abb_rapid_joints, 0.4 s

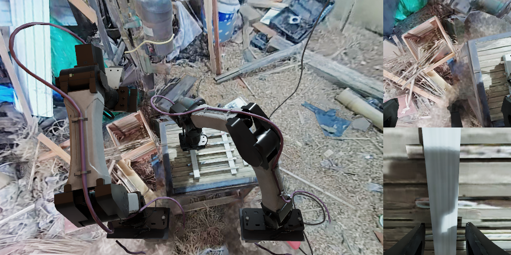R joints 46 121 82 -51 -1 35, 269 46 32, 0 1 -100, 17 -98 -1, 35. L joints 12 75 91 -79 6 11, 279 270 315, 46 -1 -89, -1 -100 0, 90. Camera -152 38 869, 53 1 -85, 1 -100 -1
T_ROB_R: MoveAbsJ [45.5,120.5,82.1,-51.2,-0.6,35.4], vmax, fine, tool0;
T_ROB_R: g_MoveTo 34.7;
T_ROB_L: MoveAbsJ [12.2,75.0,90.8,-78.7,6.0,10.9], vmax, fine, tool0;
T_ROB_L: g_MoveTo 89.6;

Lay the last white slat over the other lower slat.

T_ROB_R: MoveAbsJ [45.0,118.3,85.2,-56.2,-0.7,34.9], vmax, fine, tool0;
T_ROB_R: g_MoveTo 35.2;
